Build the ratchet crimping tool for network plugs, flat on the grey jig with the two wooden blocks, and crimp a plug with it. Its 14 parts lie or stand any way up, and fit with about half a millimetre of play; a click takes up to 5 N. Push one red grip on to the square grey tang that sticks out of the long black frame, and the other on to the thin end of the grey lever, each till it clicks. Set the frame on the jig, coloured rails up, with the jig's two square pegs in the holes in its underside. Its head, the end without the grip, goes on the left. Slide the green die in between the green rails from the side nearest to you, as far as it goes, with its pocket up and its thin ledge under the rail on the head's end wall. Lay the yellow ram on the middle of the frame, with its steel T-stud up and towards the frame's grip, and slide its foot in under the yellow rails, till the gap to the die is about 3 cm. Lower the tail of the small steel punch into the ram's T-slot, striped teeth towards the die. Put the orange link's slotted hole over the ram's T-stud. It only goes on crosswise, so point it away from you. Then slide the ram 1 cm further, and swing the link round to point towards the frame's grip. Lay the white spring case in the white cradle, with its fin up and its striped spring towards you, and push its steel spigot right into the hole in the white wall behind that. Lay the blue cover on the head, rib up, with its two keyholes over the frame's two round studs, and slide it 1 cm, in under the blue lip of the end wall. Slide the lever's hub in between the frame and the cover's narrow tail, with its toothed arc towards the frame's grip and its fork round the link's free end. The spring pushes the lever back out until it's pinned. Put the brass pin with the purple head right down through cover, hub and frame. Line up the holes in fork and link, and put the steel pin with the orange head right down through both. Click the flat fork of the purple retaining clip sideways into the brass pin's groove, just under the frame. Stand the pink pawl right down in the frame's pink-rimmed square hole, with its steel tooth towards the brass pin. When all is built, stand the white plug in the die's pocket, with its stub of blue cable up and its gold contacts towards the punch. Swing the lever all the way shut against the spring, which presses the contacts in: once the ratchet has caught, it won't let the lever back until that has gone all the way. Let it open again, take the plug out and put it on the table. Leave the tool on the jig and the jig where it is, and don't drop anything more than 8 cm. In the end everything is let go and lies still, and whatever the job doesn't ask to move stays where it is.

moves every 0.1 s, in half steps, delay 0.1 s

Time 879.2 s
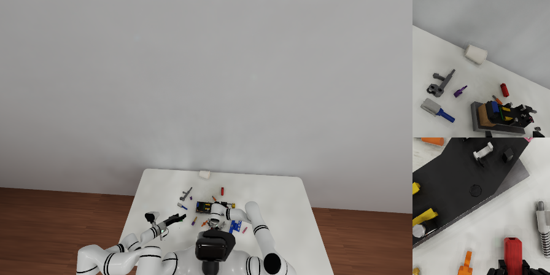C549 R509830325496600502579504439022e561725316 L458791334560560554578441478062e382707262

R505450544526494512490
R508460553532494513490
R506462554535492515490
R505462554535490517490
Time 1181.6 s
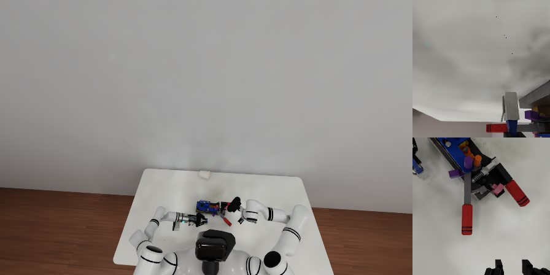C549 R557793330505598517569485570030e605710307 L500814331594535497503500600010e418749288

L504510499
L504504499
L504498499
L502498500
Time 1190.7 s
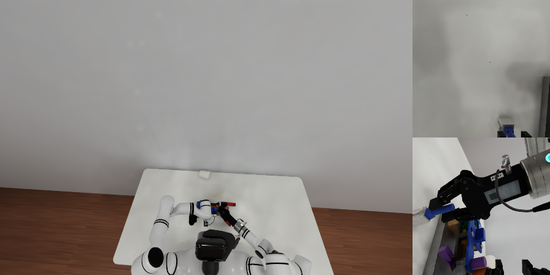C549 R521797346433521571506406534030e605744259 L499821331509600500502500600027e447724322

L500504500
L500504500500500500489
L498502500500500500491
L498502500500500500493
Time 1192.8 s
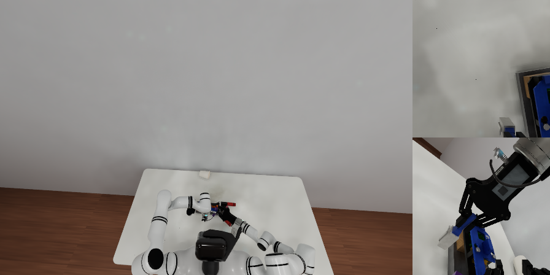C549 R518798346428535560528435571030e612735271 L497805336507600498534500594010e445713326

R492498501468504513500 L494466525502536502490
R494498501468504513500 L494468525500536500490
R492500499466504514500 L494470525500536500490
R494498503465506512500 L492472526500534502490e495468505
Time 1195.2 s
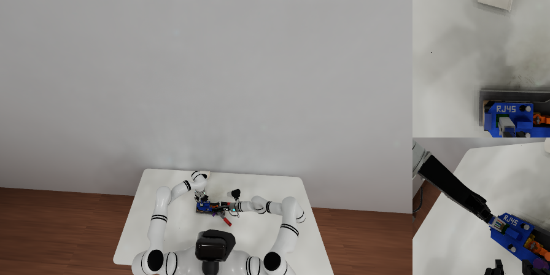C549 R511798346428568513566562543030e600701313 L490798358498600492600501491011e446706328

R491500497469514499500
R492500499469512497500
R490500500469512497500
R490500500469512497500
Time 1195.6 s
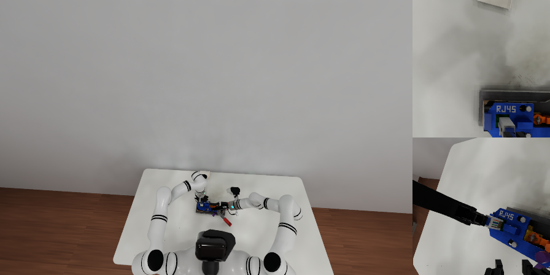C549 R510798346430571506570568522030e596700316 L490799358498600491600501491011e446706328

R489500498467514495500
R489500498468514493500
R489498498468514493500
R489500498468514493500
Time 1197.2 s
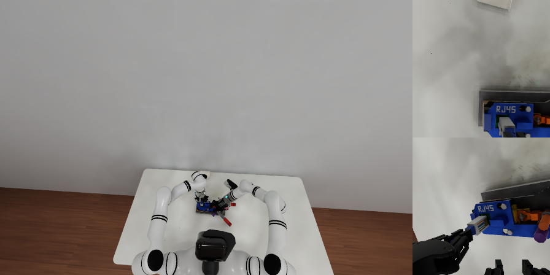C549 R507798345438577485576556468030e583702321 L490799358498600492600501491011e446706328

hold
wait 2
L500504500
L500508500
L500512500
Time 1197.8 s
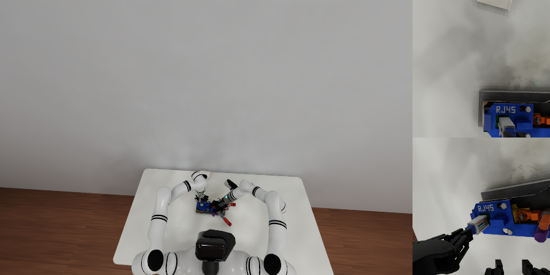C549 R507798345438577485576556468030e583702321 L490799358498600492600501491011e446706328

L498514500
L498514500
L498514498
L498514498
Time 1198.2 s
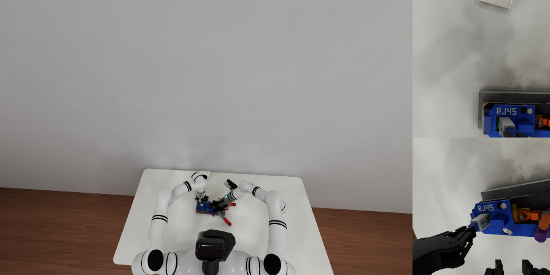C549 R507798345438577485576556468030e583702321 L490801358498600492600501491011e447707327

L500514498
L500508500
L498504500
hold
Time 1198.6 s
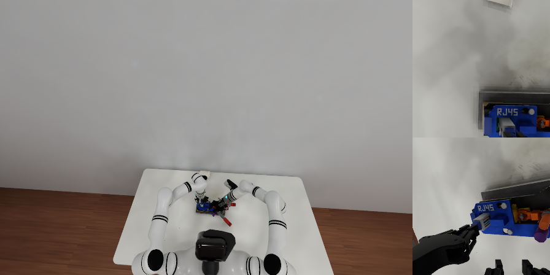C549 R507798345438577485576556468030e583702321 L490803358498600492600501491011e447708327

hold
L498506502
L498510502
L500512500
L498510500
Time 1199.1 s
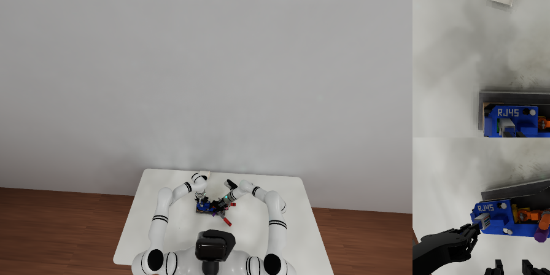C549 R507798345438577485576556468030e583702321 L490804358498600492600501491011e447709327

L498512502
L498512502
L500508502
hold
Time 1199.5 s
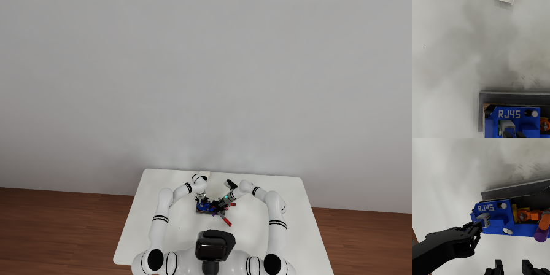C549 R507798345438577485576556468030e583702321 L490806358498600491600501491011e448710327

hold
hold
R515506492509490494500
R528510483518482489500
R538508482524476486500
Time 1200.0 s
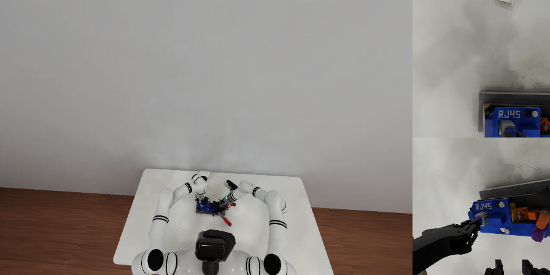C549 R509800343441580486580555476030e584700321 L490806358498600491600501491011e448710327

R540506484524474484500
R542508483524472484505e517474495
R540510482524472484505e515476494
R540510482522472482505
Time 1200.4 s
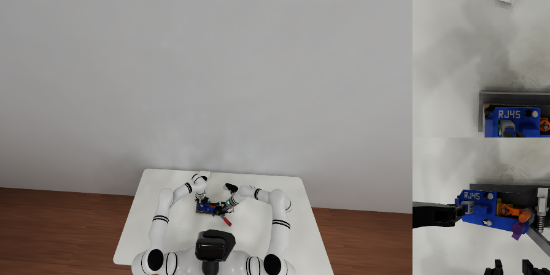C549 R517802338453588489588547500034e587694320 L490806358498600491600501491011e448710327

R539510480520470483500
R538508482520468483500
R541510479517470481500
R540510482517468481500
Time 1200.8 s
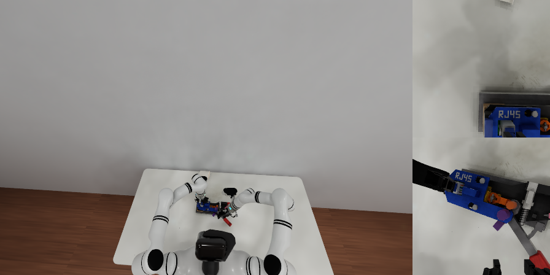C549 R525804333467594492591534524036e587690320 L490806358498600491600501491011e448710327

R540510482517466481500
R541510477513468482505
R541510477513468482505
R539510480511468482500
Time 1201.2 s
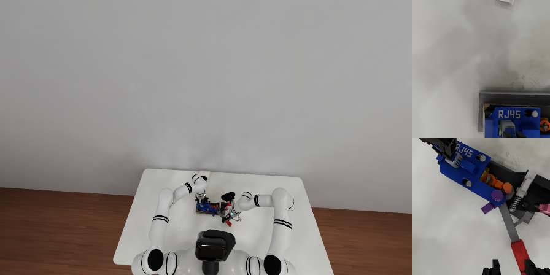C549 R533807329480598496586519546040e587689320 L490806358498600491600501491011e448710327

R534508483509470482500
R524506486506480487500
R518504489504484489500e506518499
R519504491505486491500e512522498
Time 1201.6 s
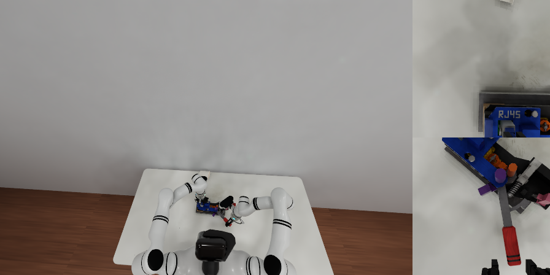C549 R538808326490599499579508561041e586689320 L490806358498600491600501491011e448710327

R520508487503488491500
R517506489501490492500
R513504494501490494500e508522497
R513504494503488493500e514530496
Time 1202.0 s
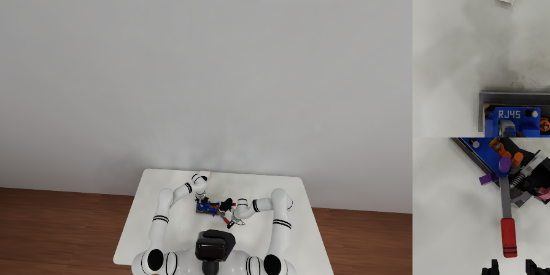C549 R540809325494600501574504567041e587692320 L490806358498600491600501491011e448710327

R520508489501490492500
R513504492499494494500
R504500499e504508497
Re506508497
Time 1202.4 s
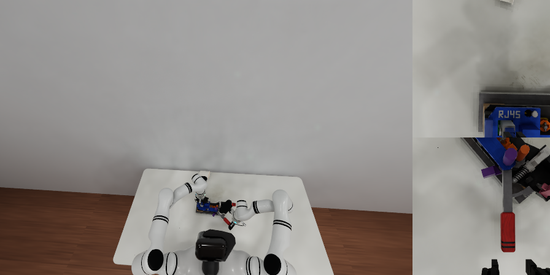C549 R542809323498600501571501570041e588695320 L490806358498600491600501491011e448710327

R504502499
R504502499
hold
hold
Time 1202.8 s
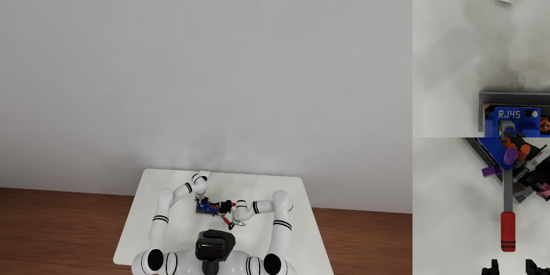C549 R543810323498600501571501570041e588697320 L490806358498600491600501491011e448710327

hold
R485510519
R469520533
R470516527e484542503
R476516514e493548497
R489524508500502498500
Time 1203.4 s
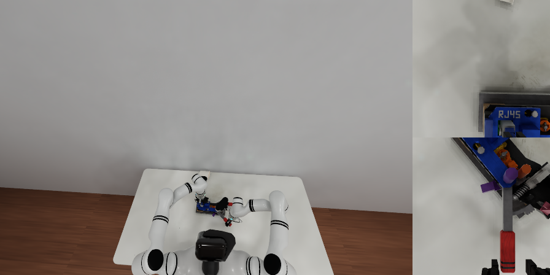C549 R538813329498600501571500571041e585702321 L490806358498600491600501491011e448710327

R487524510
R489514506
R494514501e503534491
R496516501e506538489
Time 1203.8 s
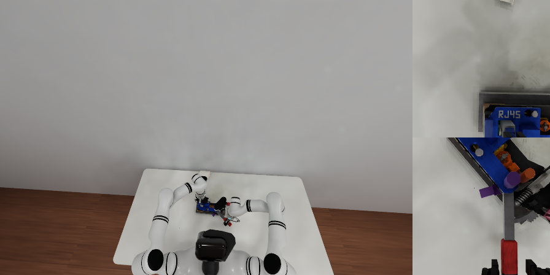C549 R535816331498600502571500570041e583707320 L490806358498600491600501491011e448710327

R505520493
R501516496
R500516498
R498516498
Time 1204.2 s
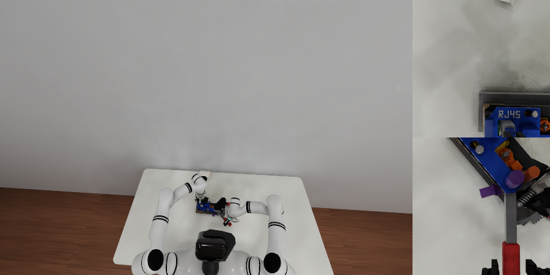C549 R536819331499600502571500570041e584712319 L490806358498600491600501491011e448710327

R498510498500500500494e505524491
R498504498500500500494e507522491
R503504495498500500488
R502504498498500500491
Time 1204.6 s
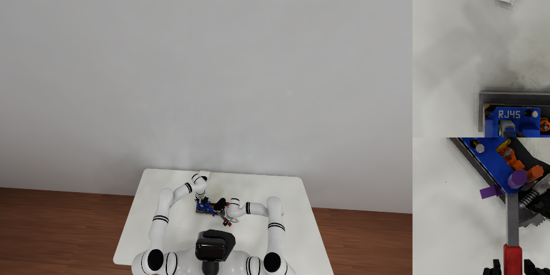C549 R536820331499600502571500571033e584715318 L490806358498600491600501491011e448710327

R500502500500500500493
hold
R500500498500500500473
R500500498500500500474
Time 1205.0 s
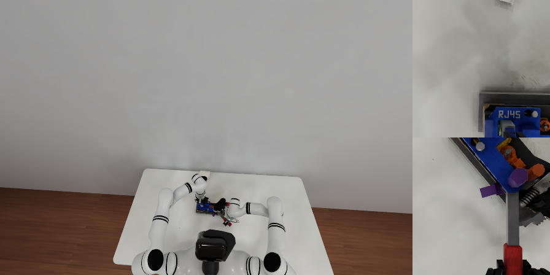C549 R536820331499600502571500570022e584715318 L490806358498600491600501491011e448710327

R500500500500500500479
R500502500500500500479e503510495
R500502500500500500479e503510495
hold
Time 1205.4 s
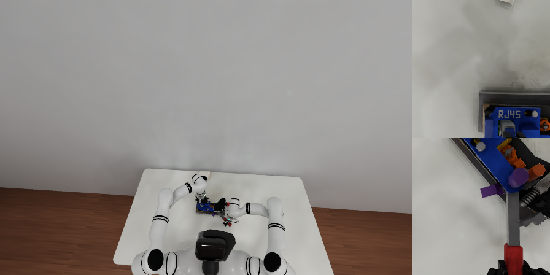C549 R536821331499600502571500570022e584716317 L490806358498600491600501491011e448710327

hold
R507500507500490500490
R515500516500478500490
R520500525500472500490
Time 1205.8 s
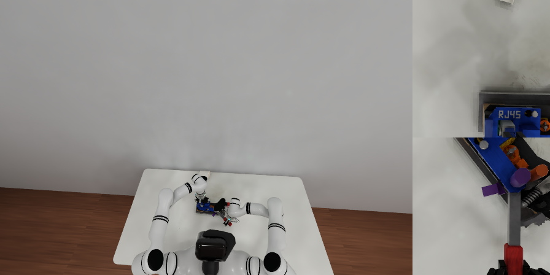C549 R537821332499600501565500576022e585715317 L490806358498600491600501491011e448710327

R523500529500468500490
R521498531500466500490
R519498531500468500490
R516498534500468500490
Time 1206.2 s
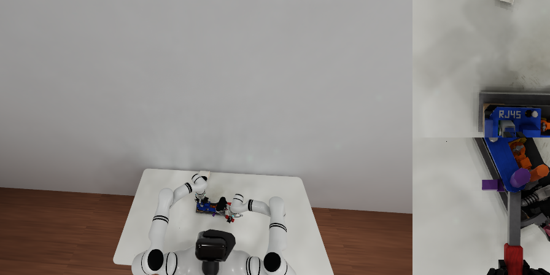C549 R541821338498600501544500590021e586714317 L490806358498600491600501491011e448710327

R514498534502468500490
R507498521502482500490
R505498519500484500490
R506500525500478500490
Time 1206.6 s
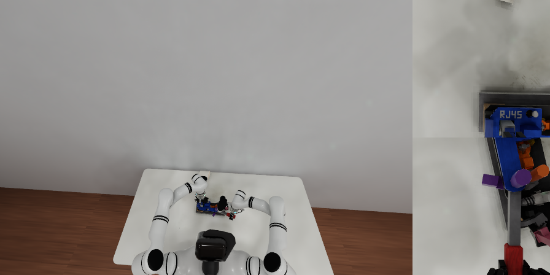C549 R543821342498600500527500596021e586713318 L490806358498600491600501491011e448710327

R503500522500482500490
R503498518502486500490
R503498518502486500490
R501498516502490500490
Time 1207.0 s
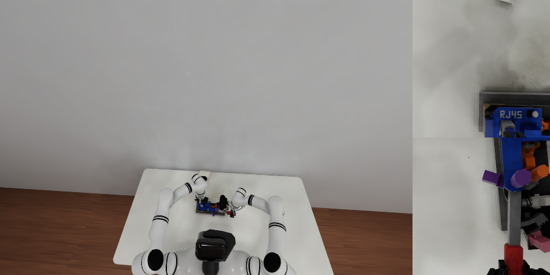C549 R544821346498600500515500599021e584713318 L490806358498600491600501491011e448710327

R500498514500490500490
R501498518500486500490
R500498514500490500490
R499498508
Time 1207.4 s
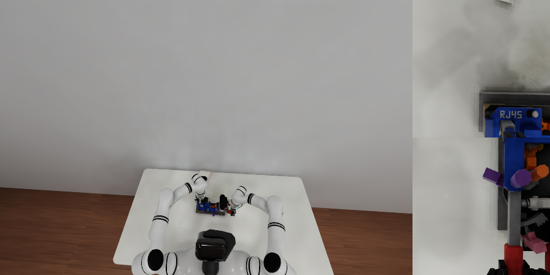C549 R544821348498600500508501600021e583713319 L490806358498600491600501491011e448710327

R499498506
R499498504
R499498504
R499498504
R499498504
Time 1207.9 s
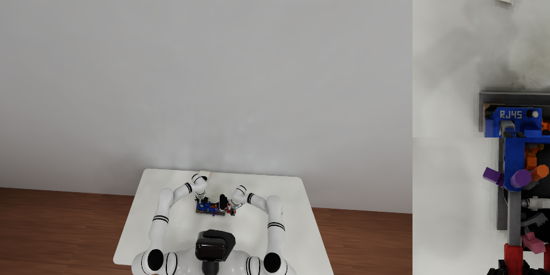C549 R544821348498600500507501600021e583713319 L490806358498600491600501491011e448710327

R499500504
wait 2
R499500496502508500490
R498500488502514500490
R497500482500514502490
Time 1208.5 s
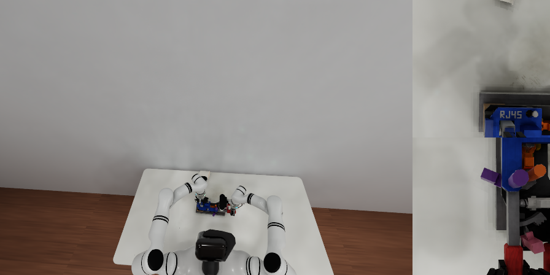C549 R544821348499600501512499599022e584713319 L490806358498600491600501491011e448710327

R497500482498516502490
R497502480498518500490
R497502480500516500490
R497502482500516500490
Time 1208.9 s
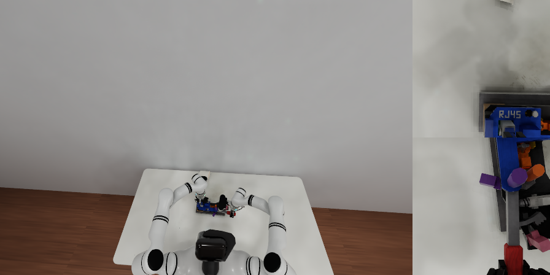C549 R543821344498600501524499597022e585713318 L490806358498600491600501491011e448710327

R497500482500516500490
R497500480500516500490
R495500481498516500490
R495502483498516500490
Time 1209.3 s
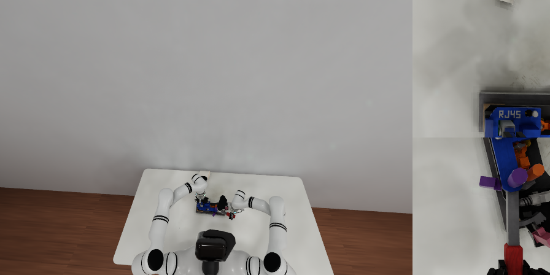C549 R542820341498600501535499594022e586713318 L490806358498600491600501491011e448710327

R495502481498516500490
R495502481500516500490
R493502481500516500490
R493502483500516500490
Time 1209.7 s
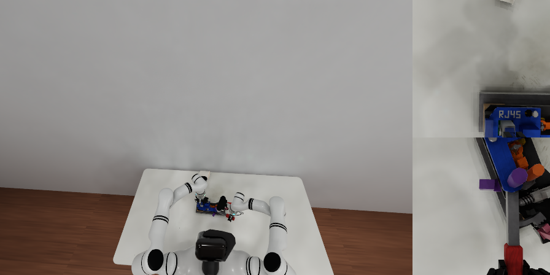C549 R541821338498600502546499589022e586713318 L490806358498600491600501491011e448710327

R493502483498516500490
R493502483498516500490
R491502483500516498490
R496500488500510498490
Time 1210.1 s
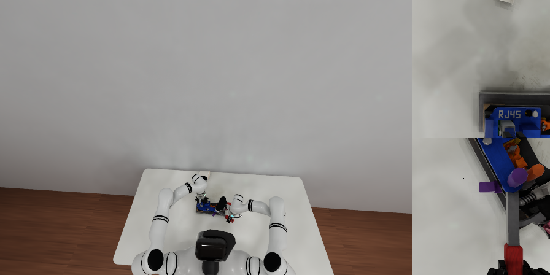C549 R539821335498600501557500582022e586714317 L490806358498600491600501491011e448710327

R496500490500508500490e501512496
R494500487500512500490e501512496
R494502489500510500490
R494502489498510500490
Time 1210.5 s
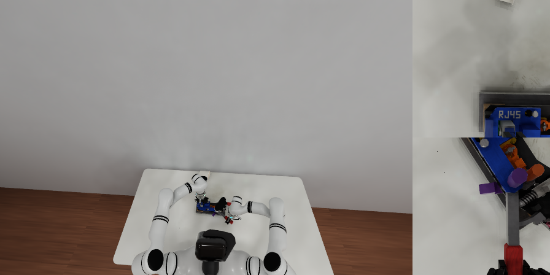C549 R538820334499600502562499578022e586716317 L490806358498600491600501491011e448710327

R492502487498512500490
R494502489500510500490
R499502494
R499502496
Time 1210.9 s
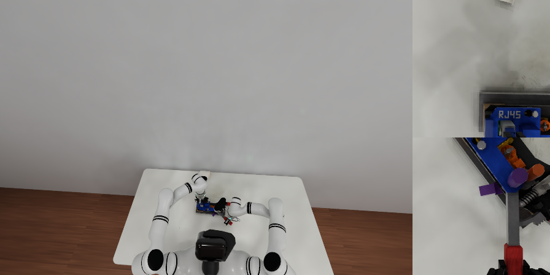C549 R537821332498600502567500574022e585716317 L490806358498600491600501491011e448710327

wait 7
R502500500
R500502502
R500502502500500500514
R500500502500500500514
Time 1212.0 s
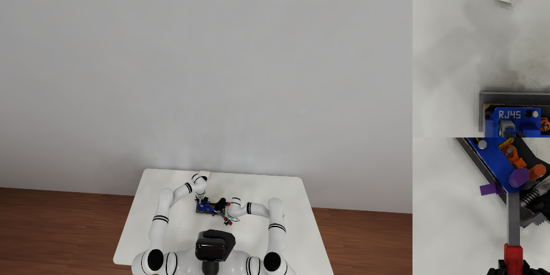C549 R537821332498600502567500574022e585717317 L490806358498600491600501491011e448710327

R502500502500500500513
R504500499
R504500497
hold
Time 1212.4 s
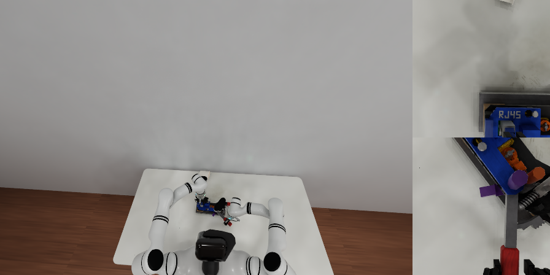C549 R537821332498600502567500574035e585716317 L490806358498600491600501491011e448710327

hold
R502490498
R502478498
R500462502
R500450502
R501468504
